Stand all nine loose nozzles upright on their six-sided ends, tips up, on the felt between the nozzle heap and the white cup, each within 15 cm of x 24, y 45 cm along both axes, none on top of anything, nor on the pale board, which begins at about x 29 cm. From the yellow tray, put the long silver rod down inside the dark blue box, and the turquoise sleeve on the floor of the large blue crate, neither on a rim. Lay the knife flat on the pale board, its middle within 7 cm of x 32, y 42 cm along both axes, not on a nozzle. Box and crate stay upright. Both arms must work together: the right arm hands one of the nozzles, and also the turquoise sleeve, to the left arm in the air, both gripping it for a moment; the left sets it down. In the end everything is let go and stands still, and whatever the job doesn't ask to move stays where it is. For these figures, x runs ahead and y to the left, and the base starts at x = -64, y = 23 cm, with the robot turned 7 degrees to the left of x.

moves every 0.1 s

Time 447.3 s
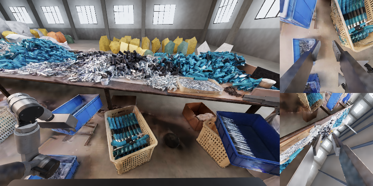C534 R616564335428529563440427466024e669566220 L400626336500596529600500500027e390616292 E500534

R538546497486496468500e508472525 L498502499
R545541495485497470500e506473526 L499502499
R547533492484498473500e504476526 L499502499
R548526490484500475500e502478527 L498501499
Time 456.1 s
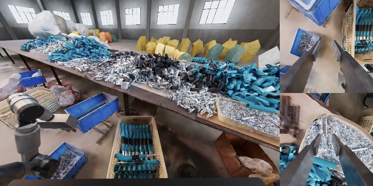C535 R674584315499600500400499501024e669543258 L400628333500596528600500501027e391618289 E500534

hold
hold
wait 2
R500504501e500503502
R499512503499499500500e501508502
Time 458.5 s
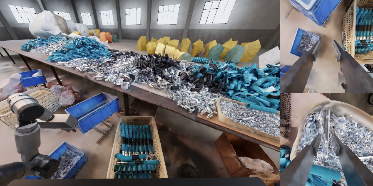C534 R675596318499600501400499500024e671550257 L400628333500596528600500501027e391618289 E500534

R500503500
R500503500
R500504499
R500504500
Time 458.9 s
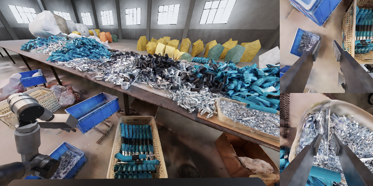C534 R675597317499600501400499500024e671551257 L400628333500596528600500501027e391618289 E500534

R500504500
R500504500
R500503500
R500503500
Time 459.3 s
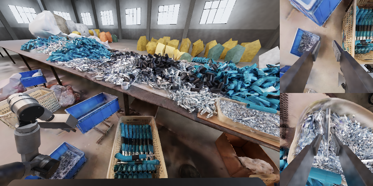C534 R675599318499600501400499500024e671551256 L400628333500596528600500501027e391618289 E500534

R500504500
R500500500
R500500500
hold
R500500500
R500499500
R500499500
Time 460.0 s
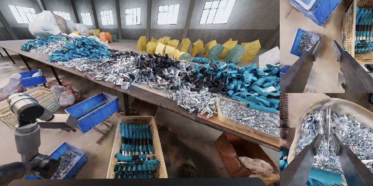C534 R675599317499600501400499500024e671551256 L400628333499596528600500501027e391618289 E500534

hold
hold
hold
R500500499500500500476
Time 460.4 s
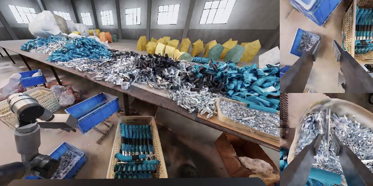C534 R675599317499600501400499500019e671551256 L400628333499596528600500501027e391618289 E500534

R500500500500500500476
R500501500500500500487
R500501500500500500493
R500500500500500500493
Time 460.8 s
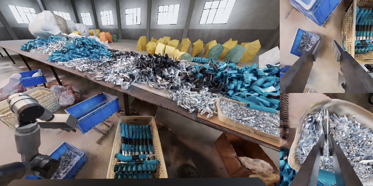C534 R676599317499600501400499500008e671551256 L400628333499596528600500501027e391618289 E500534

R500500500500500500493
R500494500
R500488500
R500476494500501499493
R501466488501503499493
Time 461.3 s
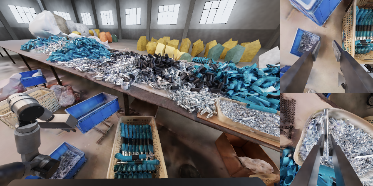C534 R676591315500600500400500501008e671549258 L400628333499596528600500501027e391618289 E500534

R503462480502505499493
R504462473502507498493
R504463472502508498493
R505462472502507498493
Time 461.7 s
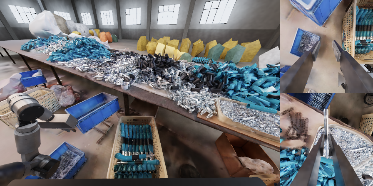C534 R677575304503600502401502511008e671546257 L400628333500596528600500501027e391618289 E500534

R504465474502507498493
R503468476502507498493
R503474480502507497493
R502479485502508497493
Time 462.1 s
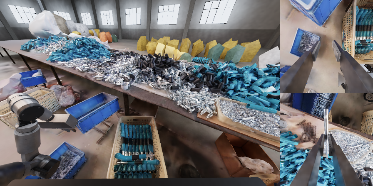C535 R679562295507600505403506522008e670542257 L400628333499596528600500501027e391618289 E500534

R502486490501506499493
R501491494501504499493
R500496498
hold
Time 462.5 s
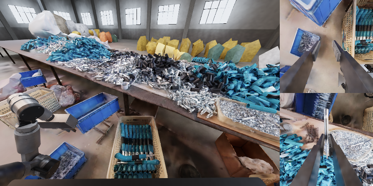C535 R679559292508600505404506527008e669539254 L400628333499596528600500501027e391618289 E500534

hold
hold
R502503497e501503496
R508511491501501500493e504510488
R515521482501502501493e507518477
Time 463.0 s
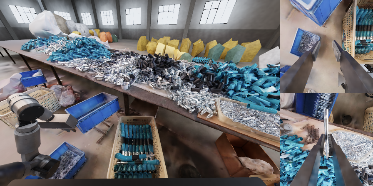C535 R682562290508599506404506528008e671542250 L400628333499596528600500502027e391618289 E500534

R521530471500504502493e508525466
R522538463500505502493e507530458
R521544456500505502493e503536451
R518548450500505502493e498539445
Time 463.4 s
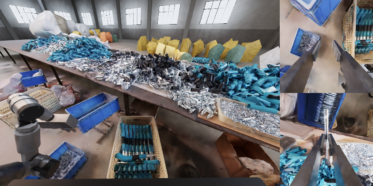C535 R691578273506600505406504534008e673555232 L400628333499596528600500501027e391618289 E500534

R512552445498505502493e492539441
R505553441497505503493e485537441
R498551444498504503493e479536443
R492547448498504503493e475532448
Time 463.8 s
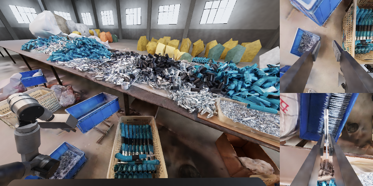C535 R693599250503600502408502540008e667570209 L400628333499596528600500501027e391618289 E500534

R488540455499503503493e474527456
R487534462499503503493e474522464
R489524473e480515475
R492515483e487509484
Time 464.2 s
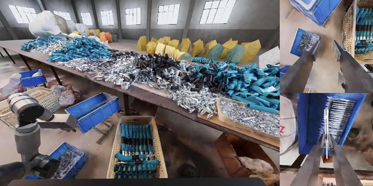C535 R689612236500600501410499543008e658578195 L400628333499596528600500501027e391618289 E500534

R497506494e495503494
hold
hold
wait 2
R501506500e499503499
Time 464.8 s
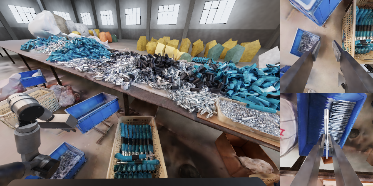C535 R688613235500600501410500543008e657578193 L400628333499596528600500501027e391618289 E500534

R505521499502502501493e494510496
R510540498503504502493e487520493
R513558496503505502493e482528492
R513570493501503500493e478533493
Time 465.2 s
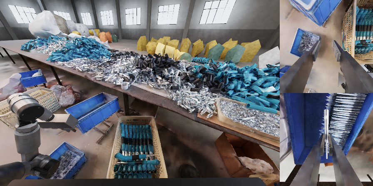C535 R693632234499600504411497546008e651587190 L400628333499596528600500501027e391618289 E500534

R509577490e475535495
R503578489499499500493e475534497
R498573490497497500493e477530499
R495558494497497499493e482523501
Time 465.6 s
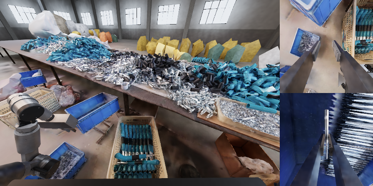C534 R694664229499600501410499544008e642600189 L400628333499596528600500501027e391618289 E500534

R496535496498498499493e488515501
R497513498e495506500
R500503500
hold
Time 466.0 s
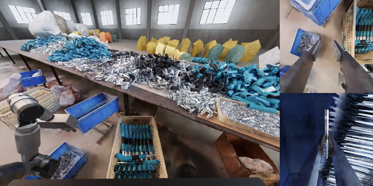C534 R693670229499600500409500542008e639603189 L400628333499596528600500501027e391618289 E500534

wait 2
R500503500
R500505500
R500508500501499500493
R500509500
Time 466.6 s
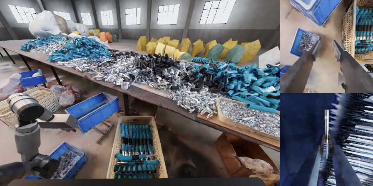C534 R694671229500600501409500542008e639604189 L400628333499596528600500501027e391618289 E500534

R500508499
R500508500
R500507500
R500504500
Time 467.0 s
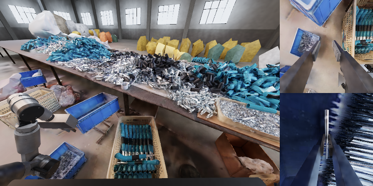C534 R694675229500600501409500542008e638605189 L400628333499596528600500501027e391618289 E500534

R500502500500500500517
R500501500500500500517
R500500500500500500512
hold
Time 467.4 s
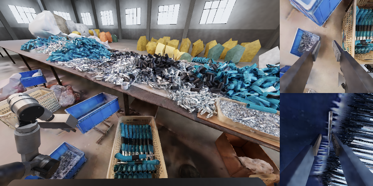C534 R694675229500600501409500542024e638605189 L400628333499596528600500501027e391618289 E500534

hold
hold
hold
R500492500
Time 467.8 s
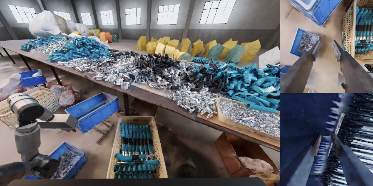C534 R694675229500600501409500542024e638604189 L400628333499596528600500501027e391618289 E500534

R500483500
R499467499
R500453500
R501449500
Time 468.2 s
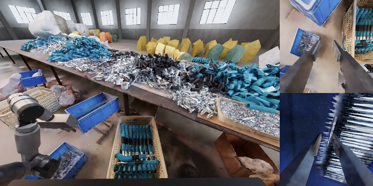C534 R693659229499600501409499542024e641600189 L400628333499596528600500501027e391618289 E500534

R500449499
R500449500
R501448501
R497448508500496501500
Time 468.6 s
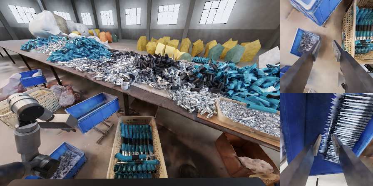C535 R693640229499600501409499542024e647593190 L400628333499596528600500501027e391618289 E500534

R492448515501492502500
R488452523502488502500
R485454530503484502500
R485456531503484503500
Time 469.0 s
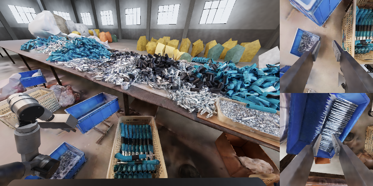C535 R688618238495600503404495526024e658585198 L400628333499596528600500501027e391618289 E500534

R485456530503484503500e521466516
R484456530503484502500e518462514
R484455530502484503500
R484455531503483503500
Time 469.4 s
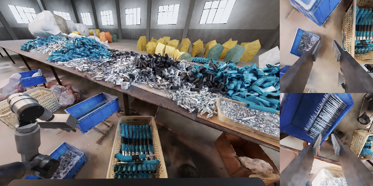C535 R680596253489599507401489499024e667570209 L400628333499596528600500501027e391618289 E500534

R483455532503482503500
R485459528503482503500e512468528
R487463526504481503500e509470526
R490473519503482503500
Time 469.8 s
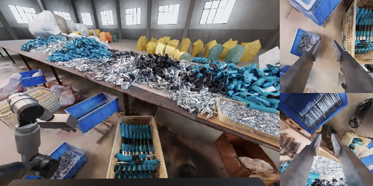C535 R674580264482598508405485471024e672559221 L400628333499596528600500502027e391618289 E500534

R492481514503483503500
R496490508502490502500
R498496503500496501500
hold
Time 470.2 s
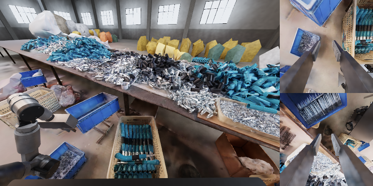C535 R672576267479597507410483459024e673556227 L400628333499596528600500501027e391618289 E500534

Re499497495
Re499498495
hold
hold
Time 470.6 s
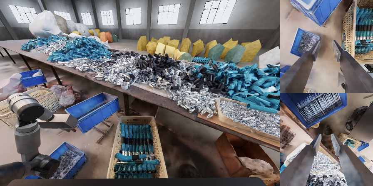C535 R672575267478597507411483459024e673554226 L400628333499596528600500501027e391618289 E500534

hold
R500501502501499500500e500500501
R497501508501495501500e501499504
R493501515501490503500e501497510
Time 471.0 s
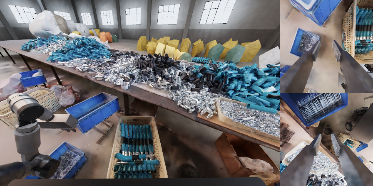C535 R671575269477597507413483454024e673554228 L400628333499596528600500501027e391618289 E500534

R490501522501486505500e502496515
R487502528502483506500e502494519
R484503532503480507500e501494522
R480503536504477509500e500492526
